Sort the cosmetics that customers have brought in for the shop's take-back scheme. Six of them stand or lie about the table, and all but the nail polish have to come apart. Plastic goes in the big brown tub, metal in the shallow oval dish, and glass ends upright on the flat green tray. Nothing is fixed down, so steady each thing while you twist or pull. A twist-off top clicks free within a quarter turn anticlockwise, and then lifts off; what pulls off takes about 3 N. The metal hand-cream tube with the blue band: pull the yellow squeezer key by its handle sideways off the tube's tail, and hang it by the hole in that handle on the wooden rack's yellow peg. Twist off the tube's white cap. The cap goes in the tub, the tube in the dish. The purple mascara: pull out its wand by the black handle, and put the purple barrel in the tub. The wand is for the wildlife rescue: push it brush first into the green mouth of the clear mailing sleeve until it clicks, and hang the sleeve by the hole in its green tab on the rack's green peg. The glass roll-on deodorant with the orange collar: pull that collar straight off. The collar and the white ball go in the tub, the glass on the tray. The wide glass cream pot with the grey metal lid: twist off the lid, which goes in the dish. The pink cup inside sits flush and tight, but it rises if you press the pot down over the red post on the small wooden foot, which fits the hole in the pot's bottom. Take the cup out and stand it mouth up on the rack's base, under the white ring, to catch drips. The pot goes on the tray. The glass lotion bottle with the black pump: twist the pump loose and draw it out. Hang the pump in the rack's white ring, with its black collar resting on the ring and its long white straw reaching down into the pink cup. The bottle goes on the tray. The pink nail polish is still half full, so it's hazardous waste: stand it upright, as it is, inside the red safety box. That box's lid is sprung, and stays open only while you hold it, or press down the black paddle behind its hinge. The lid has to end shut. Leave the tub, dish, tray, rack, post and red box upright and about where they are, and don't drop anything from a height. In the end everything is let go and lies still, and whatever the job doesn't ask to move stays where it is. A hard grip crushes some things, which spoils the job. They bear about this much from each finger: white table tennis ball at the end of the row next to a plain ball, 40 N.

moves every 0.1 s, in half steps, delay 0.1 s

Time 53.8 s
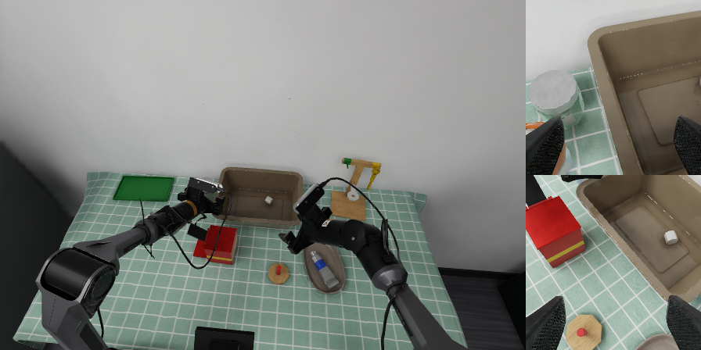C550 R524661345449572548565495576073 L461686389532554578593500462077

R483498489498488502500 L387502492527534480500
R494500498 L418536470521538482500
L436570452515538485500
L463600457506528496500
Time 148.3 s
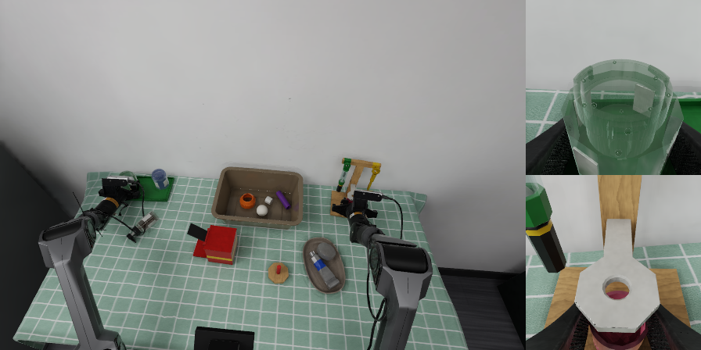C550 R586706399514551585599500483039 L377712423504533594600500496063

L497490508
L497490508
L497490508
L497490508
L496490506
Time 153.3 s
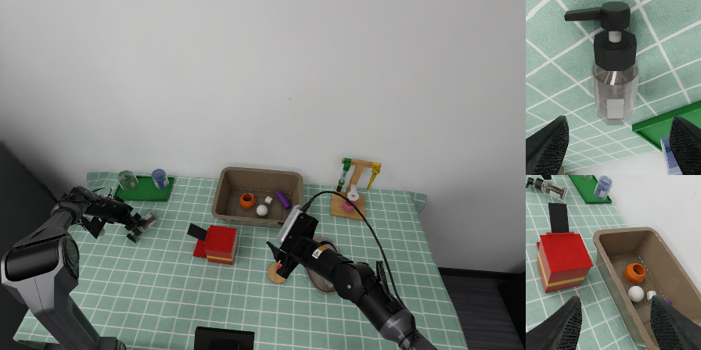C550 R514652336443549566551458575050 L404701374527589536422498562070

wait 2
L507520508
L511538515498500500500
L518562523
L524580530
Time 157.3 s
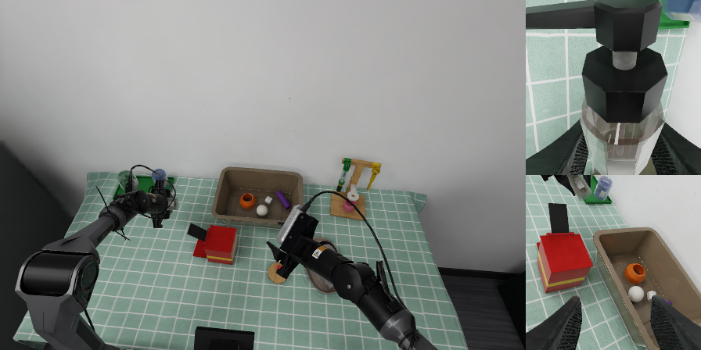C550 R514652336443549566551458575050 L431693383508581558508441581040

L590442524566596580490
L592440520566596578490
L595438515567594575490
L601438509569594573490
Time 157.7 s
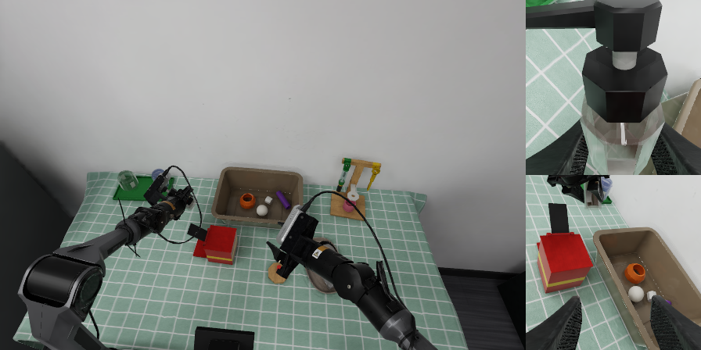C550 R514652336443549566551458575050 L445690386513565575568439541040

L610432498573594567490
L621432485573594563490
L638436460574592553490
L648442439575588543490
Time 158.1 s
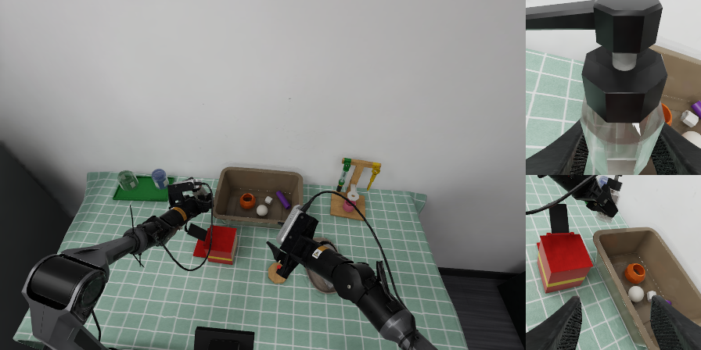C550 R514652336443549566551458575050 L462683385535546582592466480040

L651446417573582533490
L648450405570576525490
L641452396566570519490
L639452390563566516490
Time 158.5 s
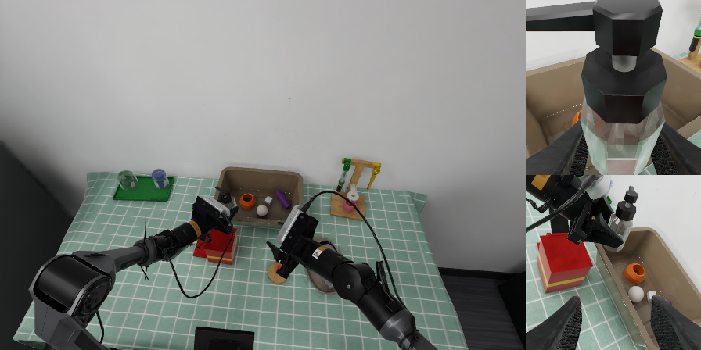C550 R514652336443549566551458575050 L485678372563528572575500434040

L623454397557558510490
L612458404553550506490
L583466426540538503490
L562472443532528502490
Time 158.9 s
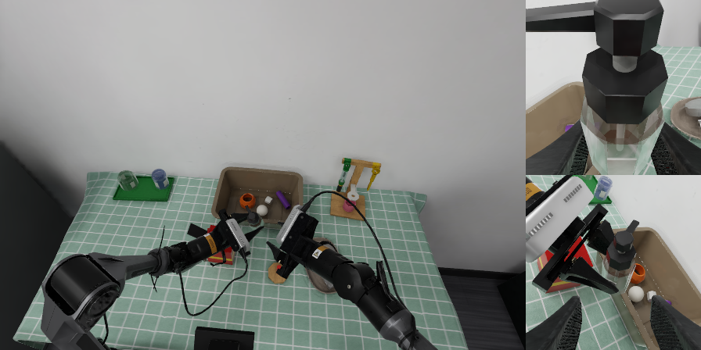C550 R514652336443549566551458575050 L505673356582516555550526418040

L534476470520518499490
L519476485512510497490
L510476495508506495490
L508476497506504494490
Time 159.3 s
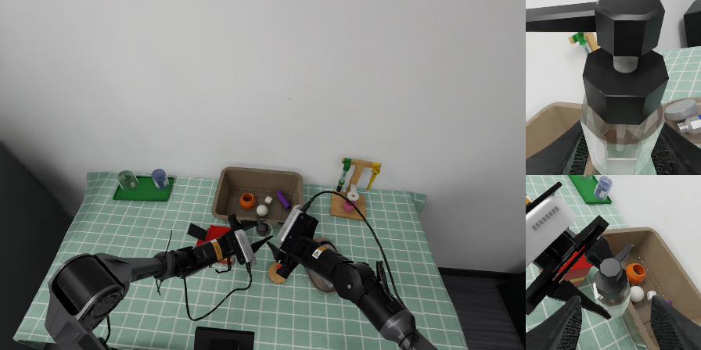C550 R514652336443549566551458575050 L510673350586514549542534416040

L508476499506504494490
L508476499506504494490
L506478500506502494490
L504484500
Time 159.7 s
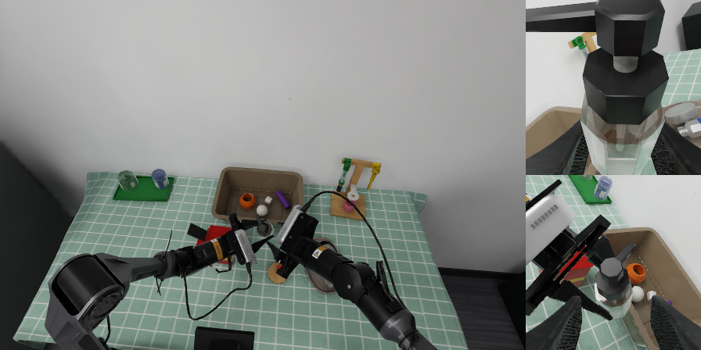C550 R514652336443549566551458575050 L511672350587512548542535416040

L502490500
L500494500
hold
hold
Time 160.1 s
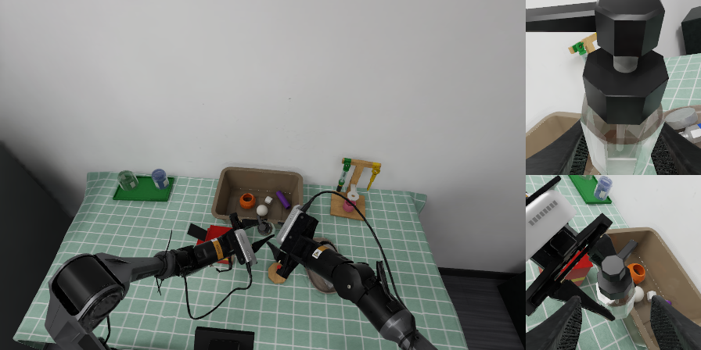C550 R514652336443549566551458575050 L511671350587510548542536416040

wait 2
R489510511502500500500
R477518522504500500500
R470526534
R469534540504502498500
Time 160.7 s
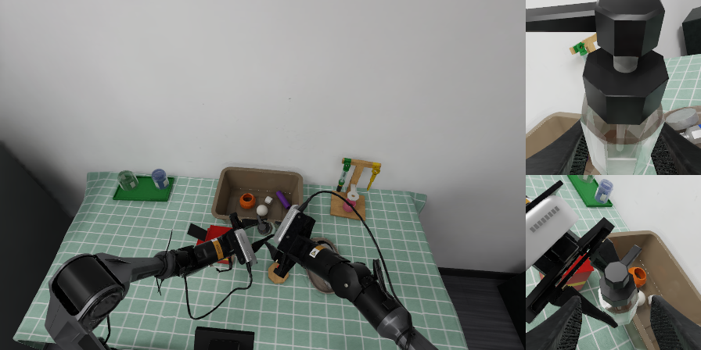C550 R512653337442548566551458575050 L511670350587510548542536416040

R474530536
R482522531
R488514525
R491512521
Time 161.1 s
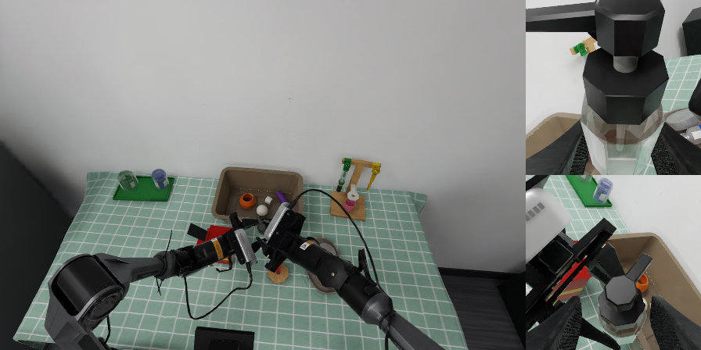C550 R508657341442547567551457575050 L511670350587510548542536417040

R495510512
R499508508
R500508506
R500508506
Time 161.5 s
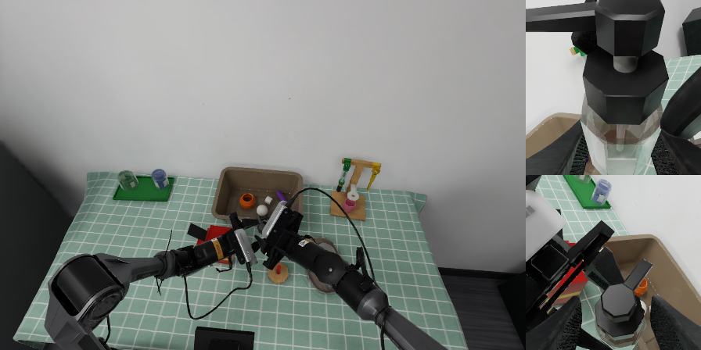C550 R507657343442547567551457574050 L511670350587510548542536417040

R500508506
R500508506
R500506504
R500504502
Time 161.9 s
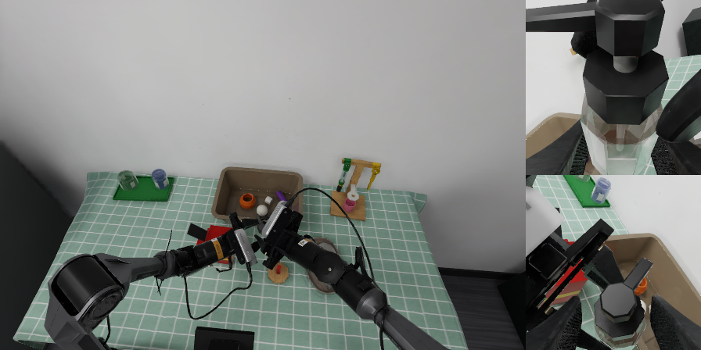C550 R507658343443547567551457574050 L511670350587510548542536417040

hold
hold
R500500500500500498460
R500500500500500498460
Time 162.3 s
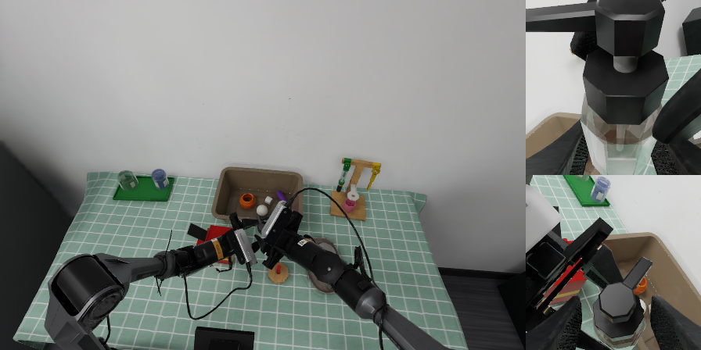C550 R507658343443547567551456574043 L511670350587510548542536417040

R500500500500500500464
R500500502500500500468
R500500500500500500468
R500500500500500500468
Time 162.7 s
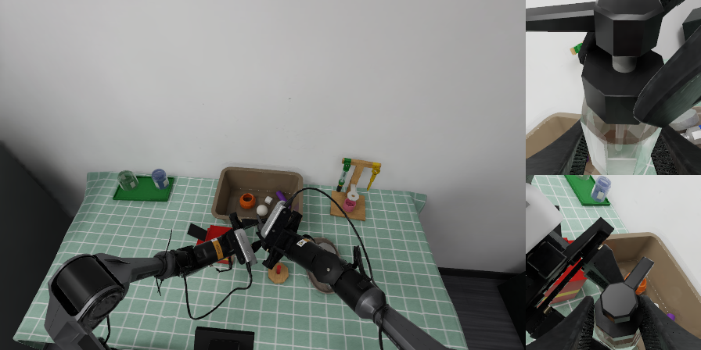C550 R507658343443548567551456574033 L511670350587510548542536417040

R500498500500496498490 L500504500500506504490
R500498500498490496490 L500506500501512508490
R496494496497476490490 L498512502501522516490
R496490496497466484490 L500518500504530524490
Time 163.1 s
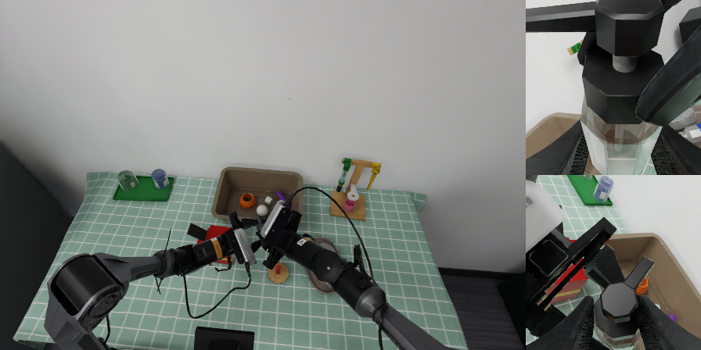C550 R506658343442549565548456576033 L511670350589511545539536415040

R494490494495456480490 L498524502506540532490
R491490491494448476490 L496532502507546538490
R491488485494446474490 L498536502505548538490
R490488479492446474490 L500540500505546536490
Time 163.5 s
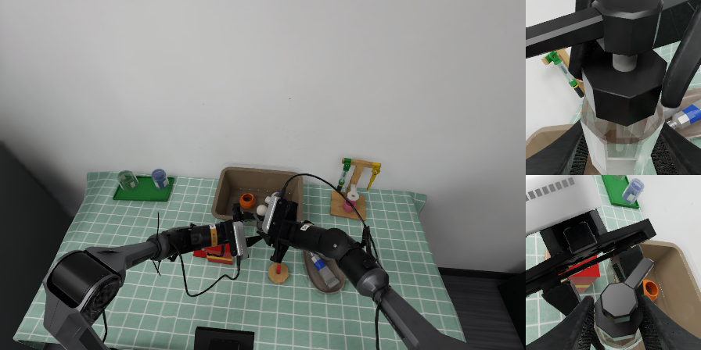C550 R506657344435557550525454585033 L511669351594520526515544412040

R492476472493460480490 L504550506504536526490
R492466467493472486490 L509556511501526516490
R492458467495486492490 L511560517499516508490
R494458468496494496490 L510556523498508504490
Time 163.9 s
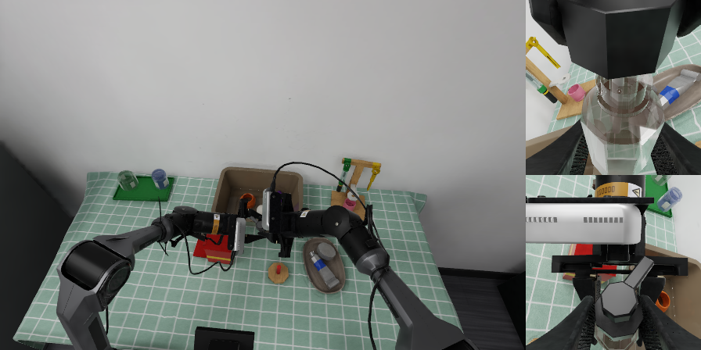C550 R505653342433566534502455589033 L512674351595530508493548412040

R494470476 L505542520
R497478482 L501528514
R499488488 L499516510
R499490490 L499512508
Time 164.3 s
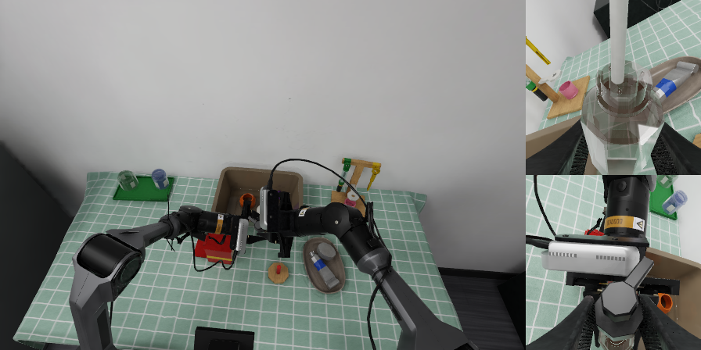C550 R505650340434567533501457590032 L514679353595530505490547412040

R499490490 L499512510
R499492490 L499512510
R500496494 L499510508
R500500496 L496508506
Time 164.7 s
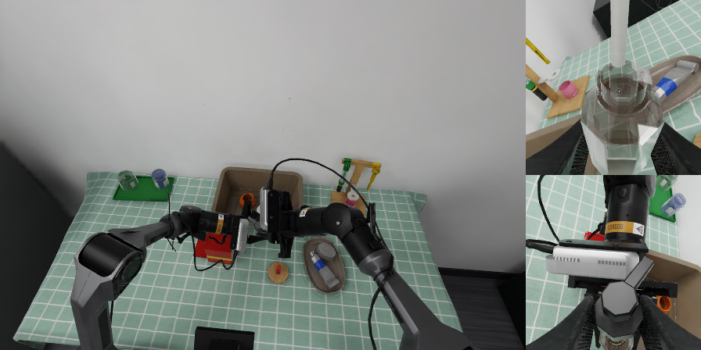C550 R504649339433567533500456590032 L514679353595531505490547412040

L496504504
L498504504
hold
hold
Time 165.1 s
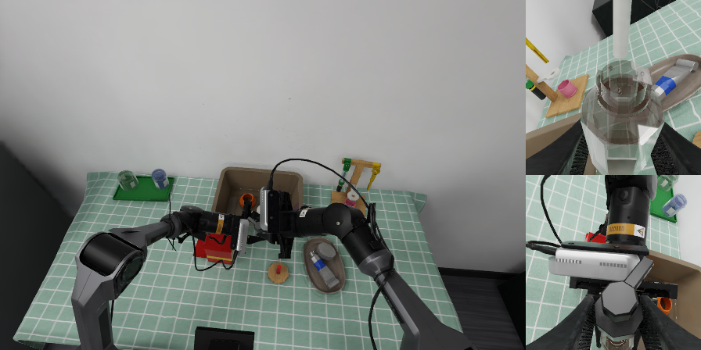C550 R504649338433567532500456590032 L514680353595531505489547412040

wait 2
R515504513498508500490 L485500515500494498490
R530506526496516502490 L474498528500490496490
R562512552490530507490 L446496554498482494490
R592518576489544509490 L425496573495476490490
R617524596485556513490 L402492593493468486490
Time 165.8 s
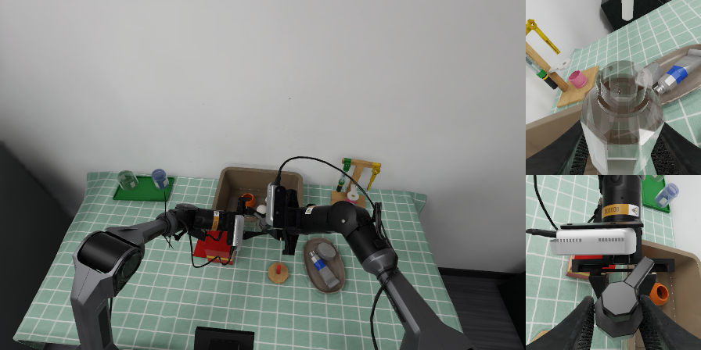C550 R510649342435567537509459591032 L508680359595530511495548412040

R630530609483564515490 L389488604493462484490
R639534617481568519490 L381486611491458483490
R643536618483568521490 L380484613491458481490
R645532616488568523490 L377486609486458479490
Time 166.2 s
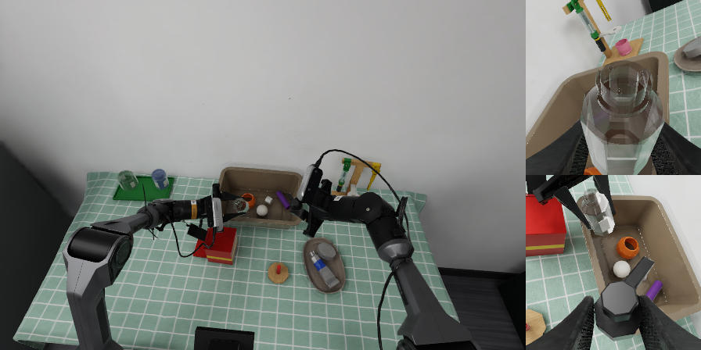C550 R530653358445566550541469586032 L490680377592526530516545412040

R647526618490566523490 L373488605484458477490
R651526616492566525490 L364498588482456479490
R652526614494566526490 L357510572480454479490
R654528609496566526490 L347520553479452483490
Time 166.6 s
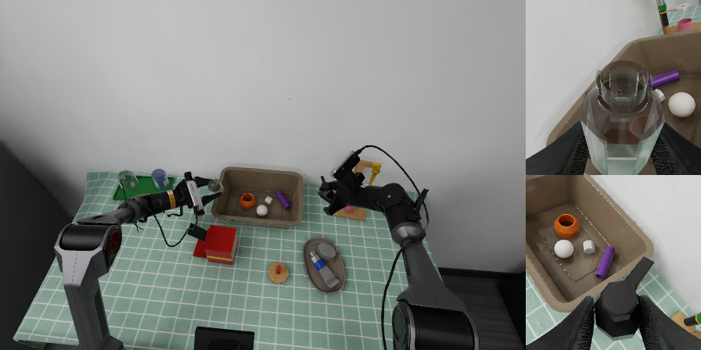C550 R553658376457565563572482567032 L467680394583522551541536416040

R654530607498566528490 L342528539475452486490
R641536596500558526490 L338536529469450488490
R630540585502552524490 L335538526467448490490
R592548560503536516490 L335538520463446493490
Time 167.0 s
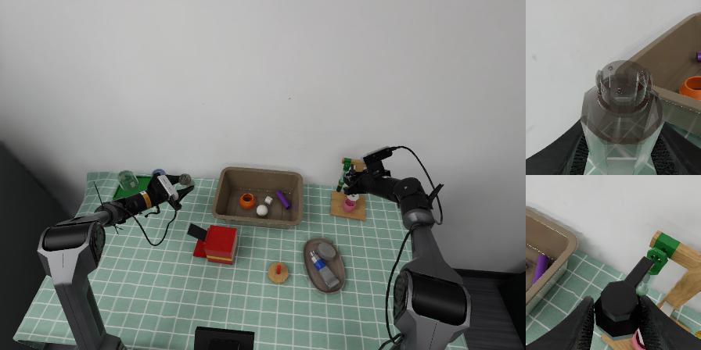C550 R575663392471561574592496539032 L441685401569525568565523427040

R559554538503524508490 L335536516463444493490
R531548520502512502490 L341536517465444492490
R519544509502506500490 L345530521468444494490
R516534505 L376528539475452494490
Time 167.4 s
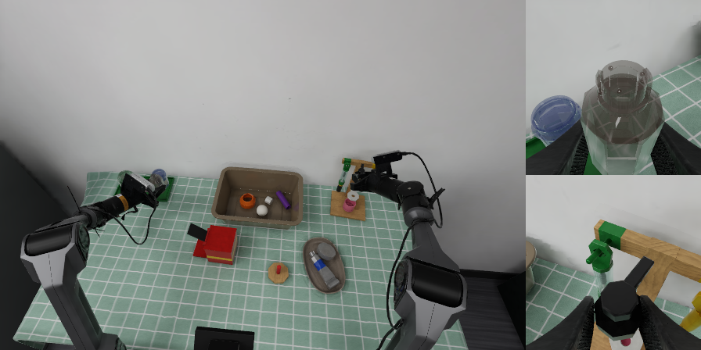C550 R583670398476559577596501528032 L414692404545538581585508448040

R516524503 L405534553483460493490
R516516503 L447548546490474495490
R516514501 L478556534496484494490
R516514501 L495556520500492496490
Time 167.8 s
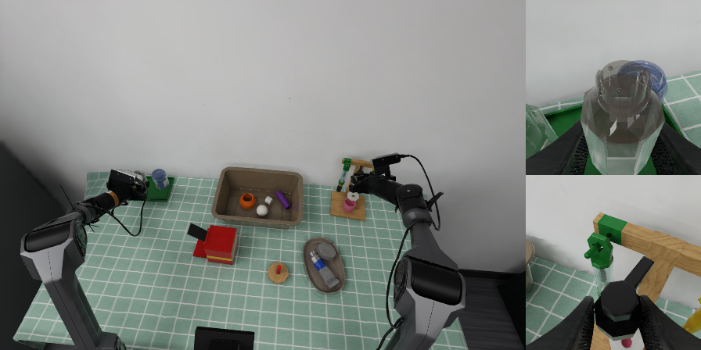C550 R583672398476558578596502528032 L398699411529545584594502467040

R516514501 L503552514
R514512501 L505540508
R508508499 L506528506
R504504500 L508508505
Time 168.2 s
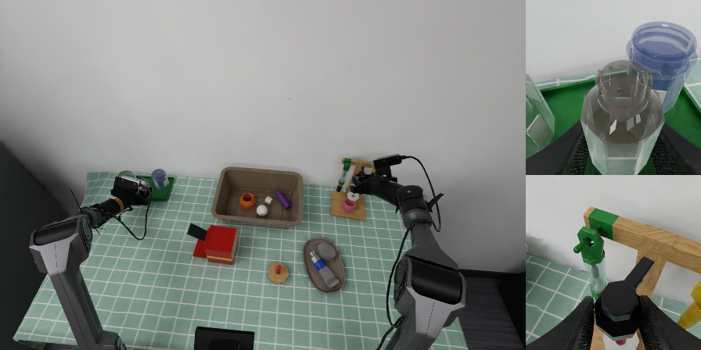C550 R585673398478559578596501527032 L396709412526547584595501470040

L510496505
L512496503
L512496503
L512496503
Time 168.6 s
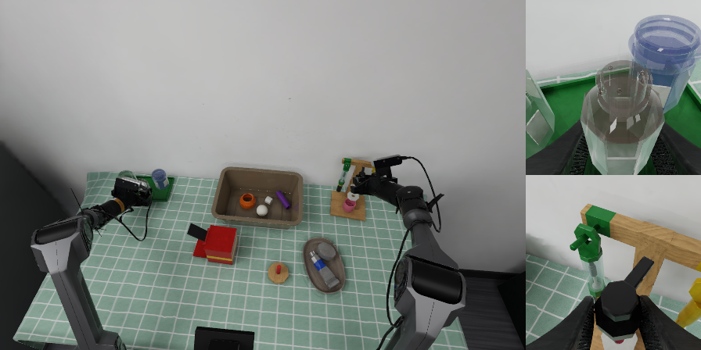C550 R585674398478559578596501527032 L396710413526546585595502470040

L510496503
L506496502
L502496500
hold
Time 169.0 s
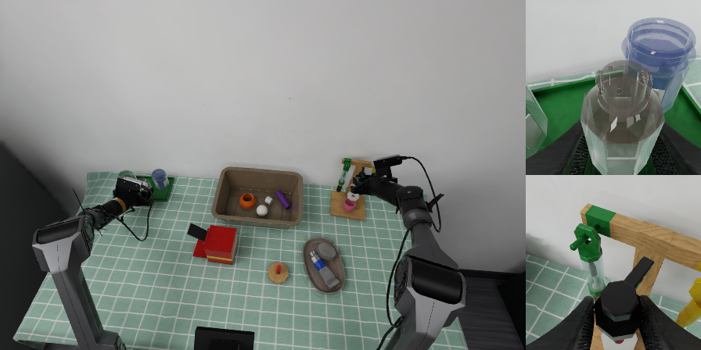C550 R585674398478559578596501527032 L398710413527545585595501469040

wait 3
R500500498
R502504496
R502506496
R502510498
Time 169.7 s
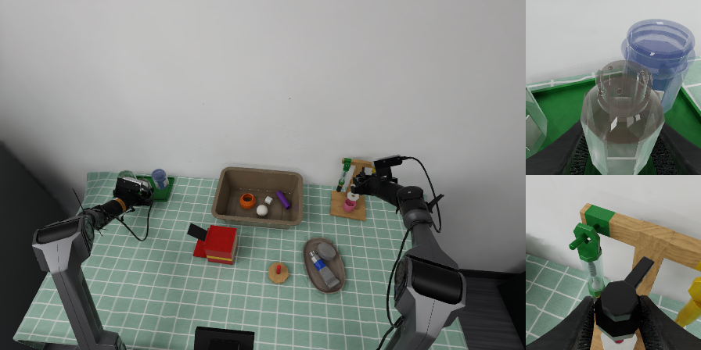C550 R585674398478559578596501527032 L398709413527545585595501469040

R500512498
R500512500
R500514500
R500514500
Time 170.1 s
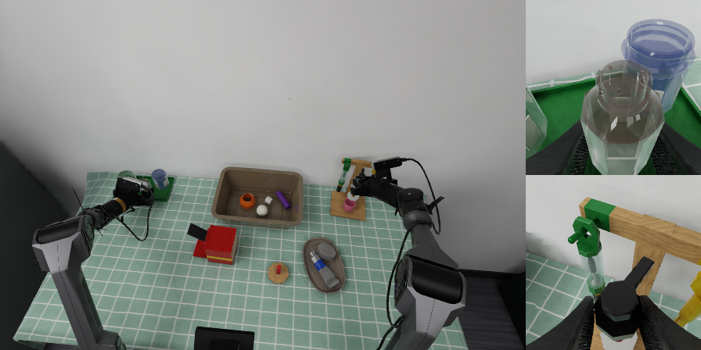C550 R585675398478558578596501527032 L398709413527545585595501469040

R500514498
R500514498
R500518500
R500522500
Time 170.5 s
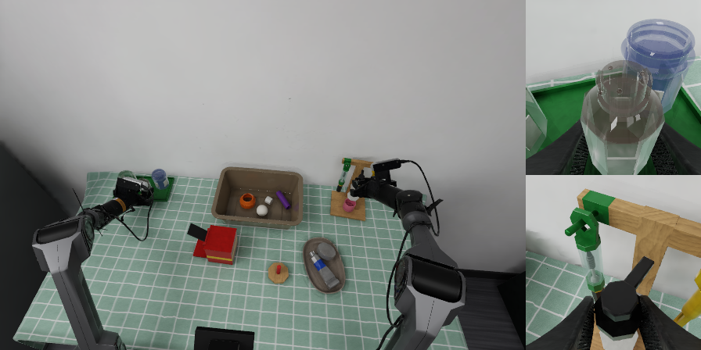C550 R585677398478558578596501527032 L398709413527545585595501469040

R500530500498500500490
R500536500
R500544502496500500490
R500548502
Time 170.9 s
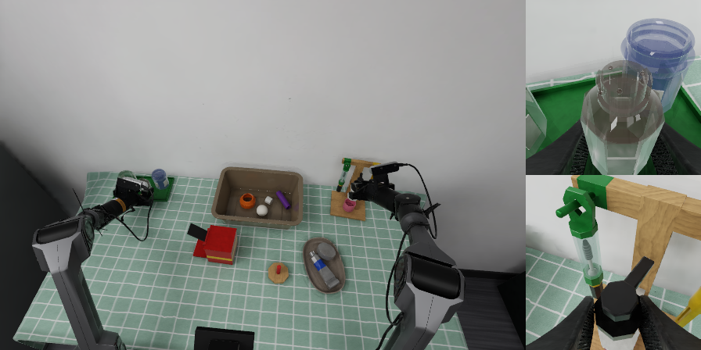C550 R586681398478559578596501527032 L398710413527545585595501469040

R498550500
R498548500
R496540500
R496530500
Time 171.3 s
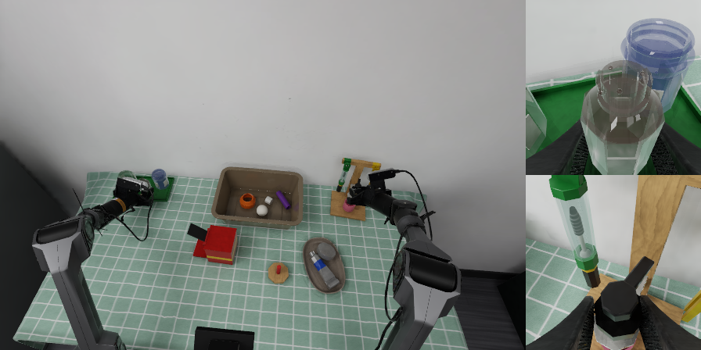C550 R586689398478560577596502526032 L398710413527545585595501469040

R494516498
R496508498
R496504500
R496502500
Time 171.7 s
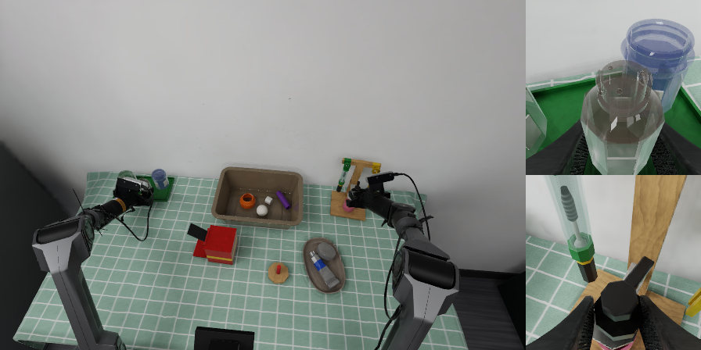C550 R586692398479560577597501526032 L398709413527545585595501469040

R496502498
R496502498
R496502500
R496502500
R496502500
hold
R498502498498500500516 L500500500500500500514
R500502498498500500516 L500500502500500500513
R500502498498500500514 L500500500500500500512
hold
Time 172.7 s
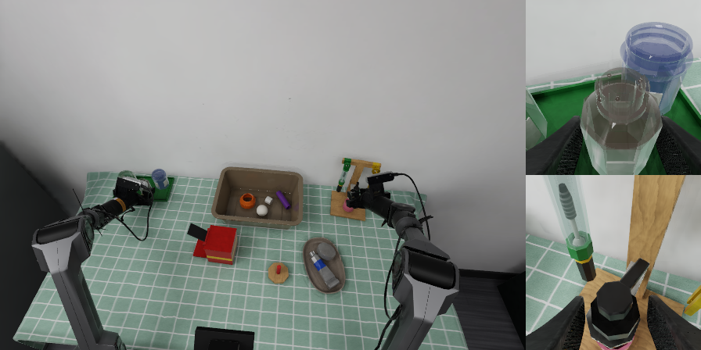C550 R587692398479560577597501526045 L398709413528545585595501469051

L498506500
L500506500
L498504500
R501490490 L495490490
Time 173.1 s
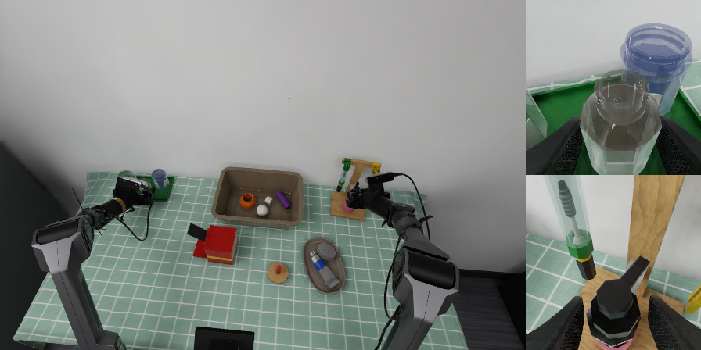C550 R587693398479561577597501526047 L398709413528544585595501469052

R505482480 L493474480
R509466457 L491444463496500500500
R514450443 L484422449
R518434437 L480410439
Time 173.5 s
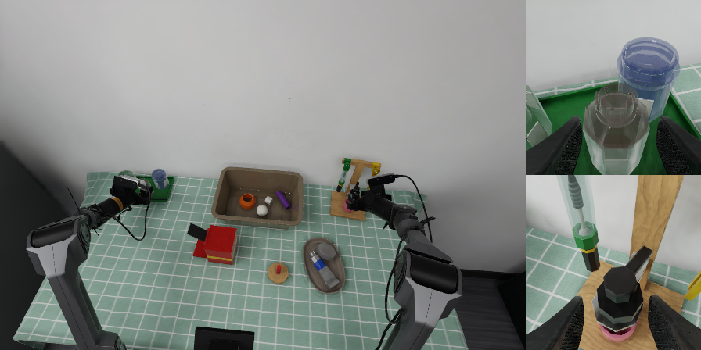C550 R587691394479561576597501526047 L398702410528544585595501469052

R518428439 L477410433
R513436453 L482432439
R508448465 L488454447
R503468480 L494482466
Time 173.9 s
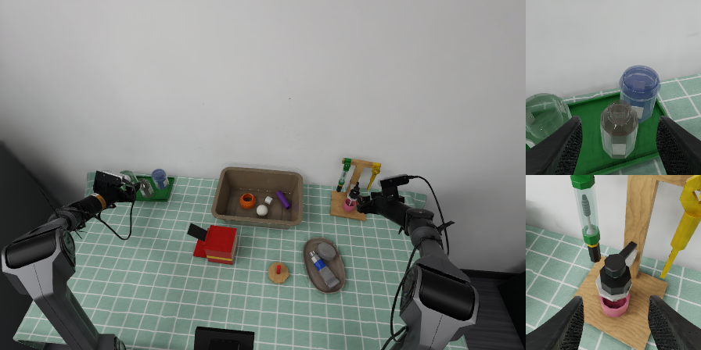C550 R590681386479561577597500526047 L394687401527544586595502469052

R499484488 L499498482
R497490492 L499506492
R500492494 L502508494
R500492494 L500508494
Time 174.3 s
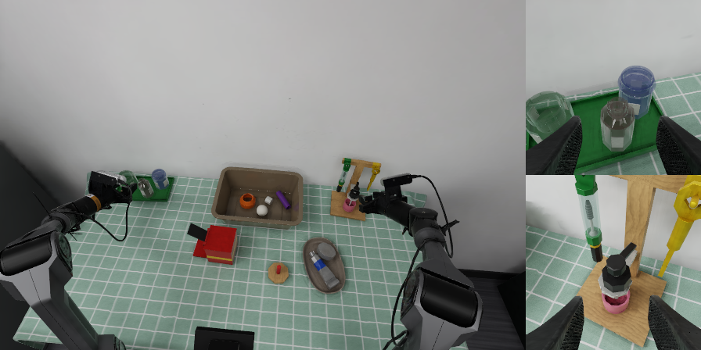C550 R590679384479561577597501526047 L393685399527544585595501469052

R500492496 L500508494
R500492496 L500506494
R500494498 L500504496
hold
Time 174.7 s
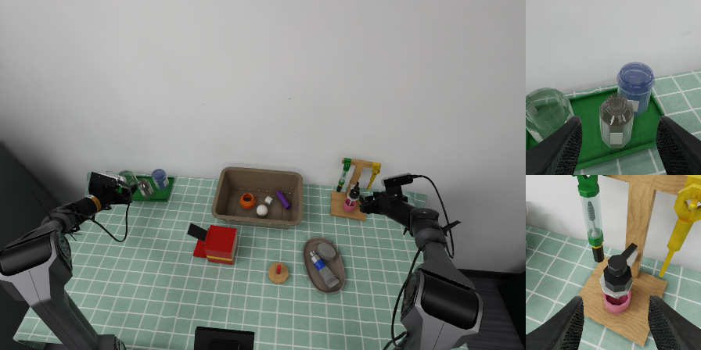C550 R590678384478560577597501526047 L393686398528545585595501469052

hold
hold
hold
hold
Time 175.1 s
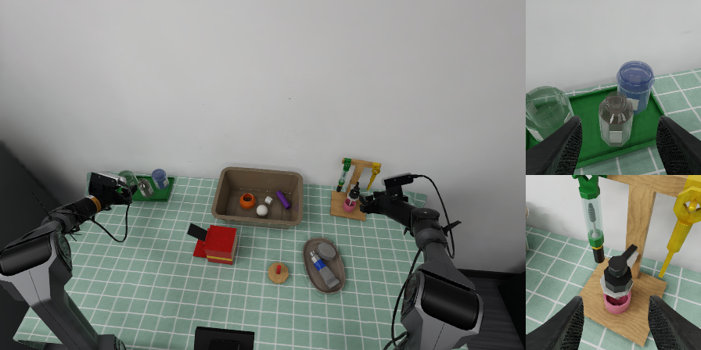C550 R590677384478560577596501526047 L393686398528545585595501469052

hold
hold
hold
hold
